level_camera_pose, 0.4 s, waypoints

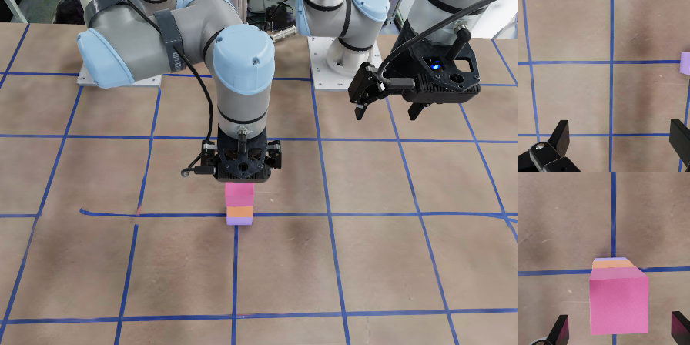R -2 588 333, 0 100 0, -100 0 -4, 86. L 237 429 365, 0 100 0, -100 0 -3, 86. Camera 795, 5 86 50, 100 -6 0
R499647333500600500400500496086 L559607341500600500400500497086

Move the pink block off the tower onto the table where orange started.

R499660333500600500400500497086
